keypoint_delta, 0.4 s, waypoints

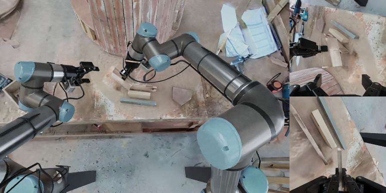R -87 827 429, -37 91 -21, -53 -39 -75, 8. L -235 779 415, 62 71 34, -62 71 -34, 88. Camera 985, 2 93 36, 100 -2 0

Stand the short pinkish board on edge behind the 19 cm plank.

R555505519575511550599533552 L500496500501501501501500500
